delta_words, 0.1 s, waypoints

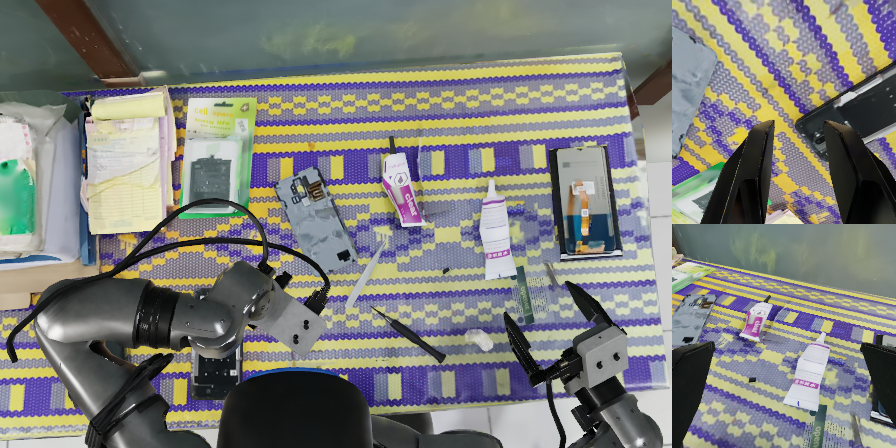R 245 761 66, -42 27 86, 90 2 44, 82. L -92 831 72, 3 100 -1, -58 1 -82, 28. Camera 937, 0 98 21, 100 0 0

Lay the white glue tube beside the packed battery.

R right 0 tipaway 0 L left 25 down 3 near 2 tipaway 1 cw 3 tipleft 2 open 2
